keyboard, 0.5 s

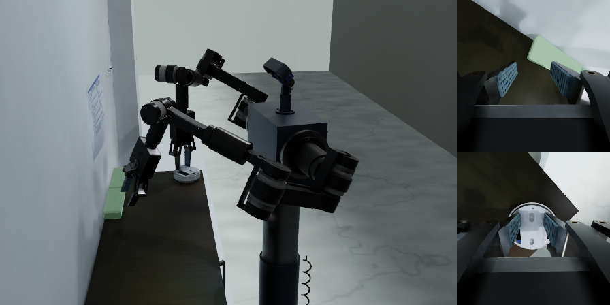R -175 740 1889, -2 100 1, 69 1 72, 39. L -321 715 1552, -41 89 18, -46 -38 80, 57. Base. Head 0 40. Camera 793, 0 34 94, 100 0 0

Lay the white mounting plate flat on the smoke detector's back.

R> f4 x4 L> z2
